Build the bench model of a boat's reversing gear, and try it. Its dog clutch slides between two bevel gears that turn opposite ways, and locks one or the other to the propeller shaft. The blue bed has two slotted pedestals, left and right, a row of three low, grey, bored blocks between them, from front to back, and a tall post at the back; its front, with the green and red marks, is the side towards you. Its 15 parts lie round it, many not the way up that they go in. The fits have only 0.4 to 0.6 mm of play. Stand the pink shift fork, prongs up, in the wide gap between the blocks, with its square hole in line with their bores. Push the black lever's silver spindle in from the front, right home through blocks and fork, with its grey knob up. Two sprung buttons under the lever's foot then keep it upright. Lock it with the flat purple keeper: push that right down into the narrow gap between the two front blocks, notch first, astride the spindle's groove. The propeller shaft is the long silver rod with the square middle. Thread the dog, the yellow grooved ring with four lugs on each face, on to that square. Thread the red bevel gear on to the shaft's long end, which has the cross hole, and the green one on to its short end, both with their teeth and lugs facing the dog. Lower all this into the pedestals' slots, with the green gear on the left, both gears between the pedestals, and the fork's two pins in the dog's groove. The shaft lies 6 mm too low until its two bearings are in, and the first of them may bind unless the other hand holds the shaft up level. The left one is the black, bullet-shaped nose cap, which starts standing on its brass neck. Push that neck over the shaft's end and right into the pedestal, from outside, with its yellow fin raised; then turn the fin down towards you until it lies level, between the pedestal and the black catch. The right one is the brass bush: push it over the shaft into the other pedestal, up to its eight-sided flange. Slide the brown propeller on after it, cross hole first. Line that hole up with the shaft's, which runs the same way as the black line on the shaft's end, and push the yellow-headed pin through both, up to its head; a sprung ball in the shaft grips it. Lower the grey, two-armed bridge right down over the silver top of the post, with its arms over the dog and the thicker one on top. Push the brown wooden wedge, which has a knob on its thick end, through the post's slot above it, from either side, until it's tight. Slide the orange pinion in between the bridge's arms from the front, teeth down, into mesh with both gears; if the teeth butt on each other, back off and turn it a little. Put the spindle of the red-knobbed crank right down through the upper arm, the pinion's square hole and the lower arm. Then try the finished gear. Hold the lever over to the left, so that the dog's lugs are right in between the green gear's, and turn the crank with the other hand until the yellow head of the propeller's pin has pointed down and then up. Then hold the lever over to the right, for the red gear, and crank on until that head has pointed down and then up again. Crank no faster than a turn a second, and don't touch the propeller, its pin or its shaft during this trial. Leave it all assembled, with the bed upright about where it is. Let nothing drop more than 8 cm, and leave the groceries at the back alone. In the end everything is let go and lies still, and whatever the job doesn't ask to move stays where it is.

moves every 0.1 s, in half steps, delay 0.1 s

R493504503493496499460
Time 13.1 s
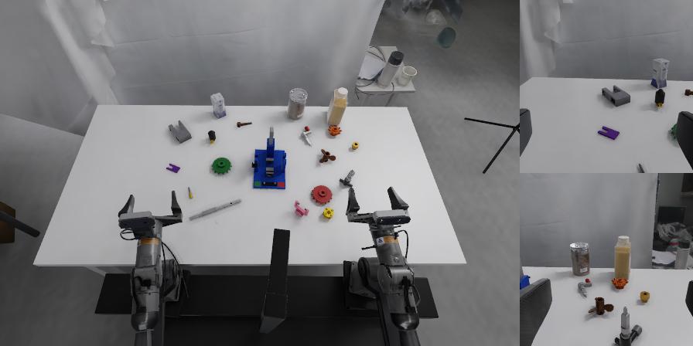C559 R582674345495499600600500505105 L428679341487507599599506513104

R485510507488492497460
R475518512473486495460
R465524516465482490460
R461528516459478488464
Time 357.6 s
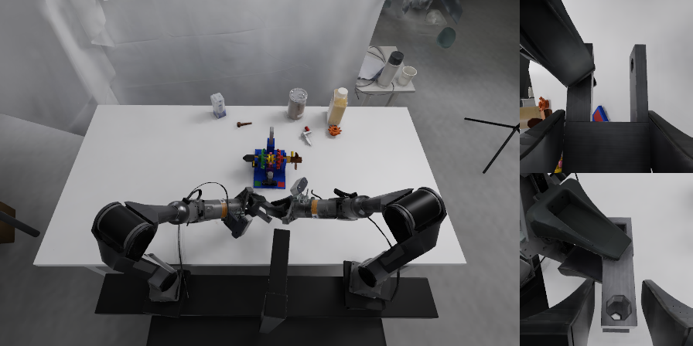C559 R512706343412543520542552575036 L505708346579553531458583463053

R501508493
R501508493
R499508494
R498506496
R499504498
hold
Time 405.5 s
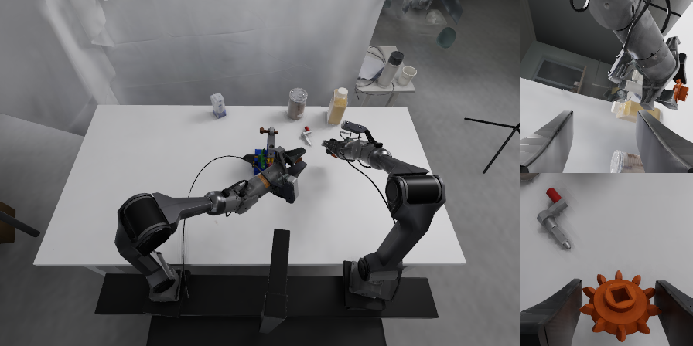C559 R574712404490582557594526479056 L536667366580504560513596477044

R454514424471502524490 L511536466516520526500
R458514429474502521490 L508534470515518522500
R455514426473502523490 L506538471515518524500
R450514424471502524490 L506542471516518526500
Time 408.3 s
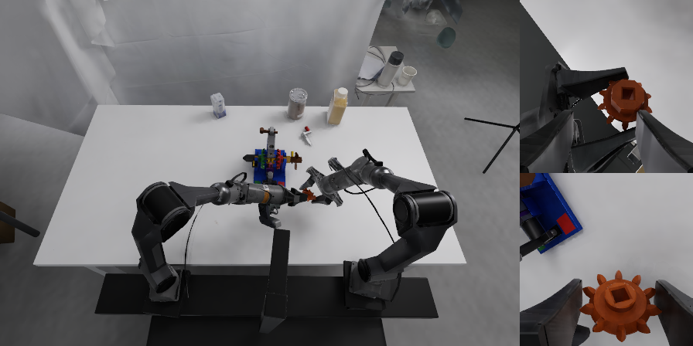C559 R544714360445583509567551447056 L538704353584550520448568552044

L492530510502502510500
L494524507502500508500
L496520506
L497518503
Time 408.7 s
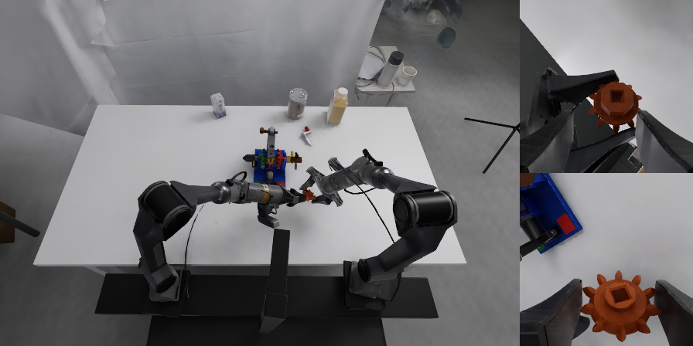C559 R544714360445583509567551447056 L537706353583552520446565554044

L497518503
L497518503
L497514503
L499508503
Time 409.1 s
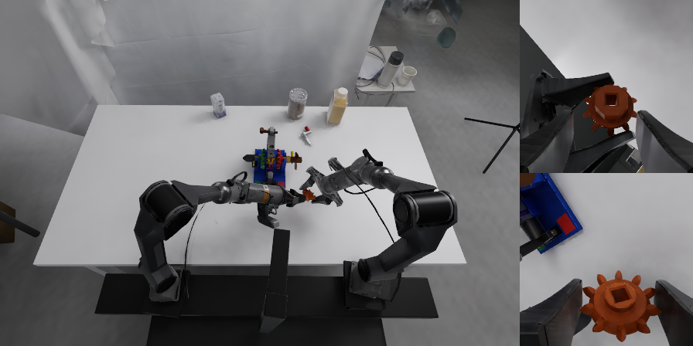C559 R544714360445583509567551447056 L537707353582553520445565553044

L499504503
hold
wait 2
L513504499497500497500
L526508495496502495500
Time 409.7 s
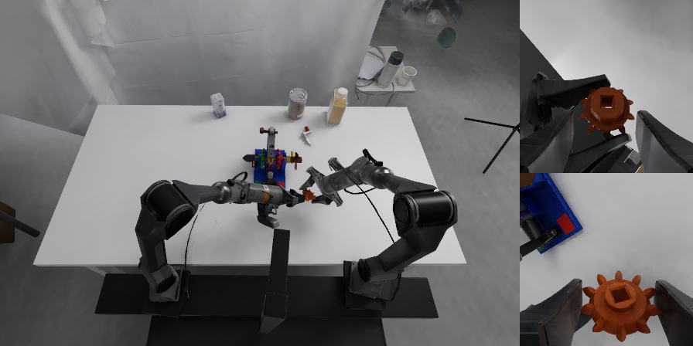C559 R544714360445583509567551447056 L537708354582554520445565553044

L534516497
L537516498
L531512497
L527508496
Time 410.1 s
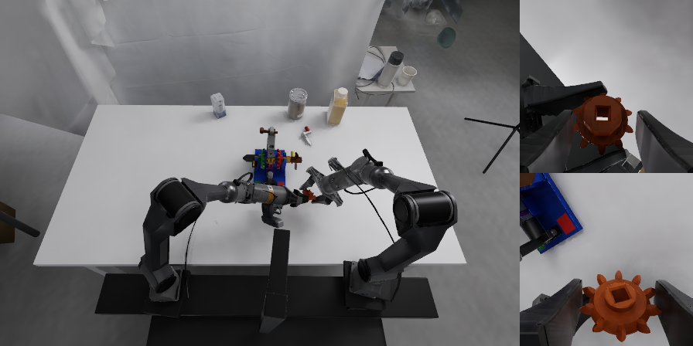C559 R544714360445583509567551447056 L541712355582554519445565552044

L525506497
L522506496499500498500
L520504495
L518504496
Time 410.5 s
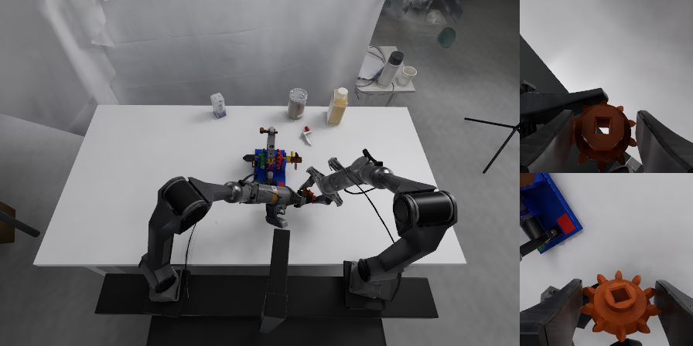C559 R544714360445583509567551447056 L544713356582554519445566552044

L516504497
L508502498502502499500
L503502501
hold
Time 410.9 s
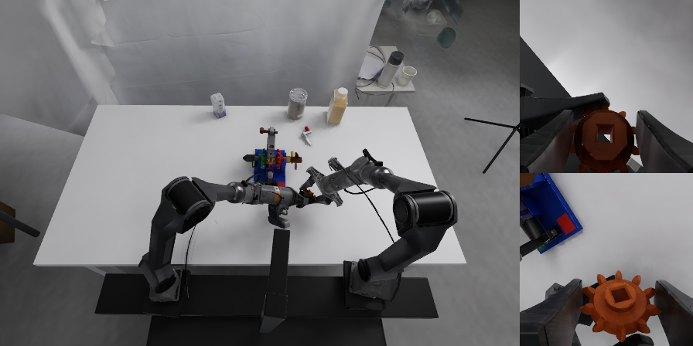C559 R544714360445583509567551447056 L545715356582554519445566552044

hold
L503496497
L503496497
L503496497
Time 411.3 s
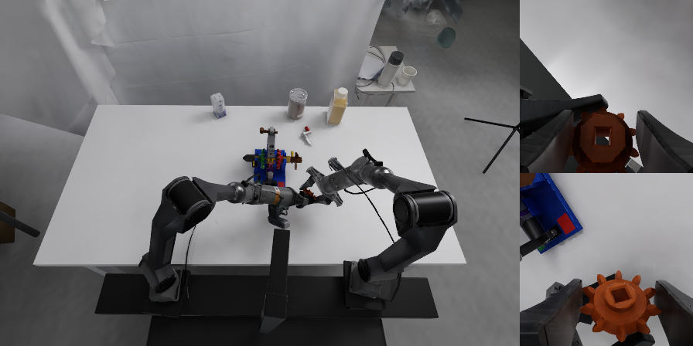C559 R544714360445583509567551447056 L545715356582554519445565552044

L503496497
L503496497
L503496497
hold
hold
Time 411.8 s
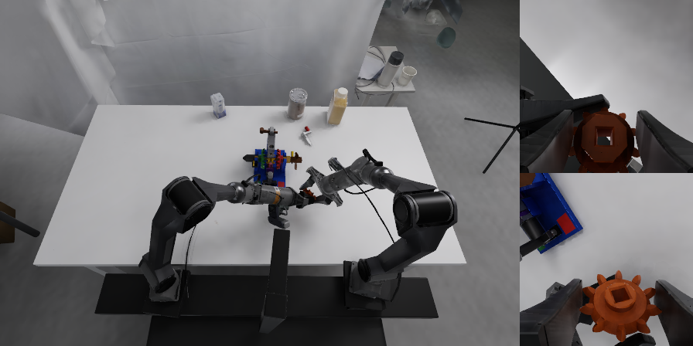C559 R544714360445583509567551447056 L546715356582554519446565552044

hold
L500498500501500502460
L500498500501500502460
L499500503501500502472
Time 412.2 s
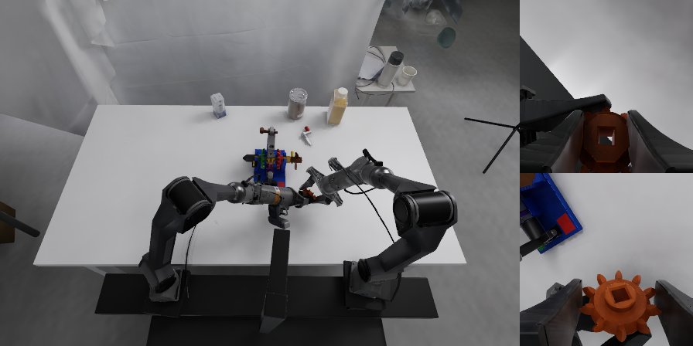C559 R544714360445583509567551447056 L546714356583553518446566553029

L499500503501498502472
L498500501501498502472
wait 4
R500500500500500500514
R500500500500502500510
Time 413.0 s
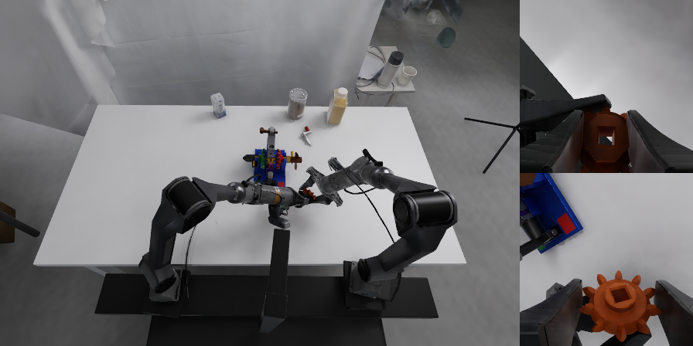C559 R544714360445583510568551447057 L546714356582554519445565552029

R500500500500502500507
hold
L503496497
L502496499
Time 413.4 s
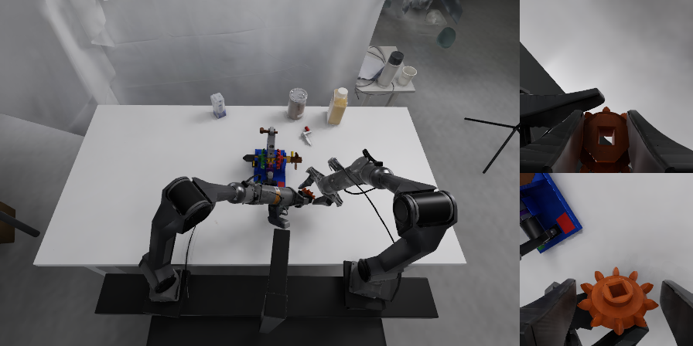C559 R544715360445583509567551447065 L545715356581555520444564552029

R512488508 L503496497
R523476511503502497500 L503496497
R532458512505500496500 L501498497
R539444513507496497500
R536456534515486493500 L501494502495496498490
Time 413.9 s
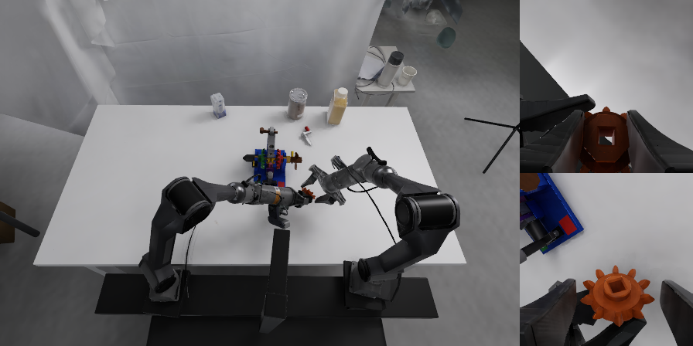C559 R547711361445583510567551446065 L545715356582554520444565552029

R529472557522476490500 L501490506490490498490
R519486579528470485500 L498488514479480498490
R514496588530466484500 L497486521473470499490
R511500563523474487500 L496490520480476500490
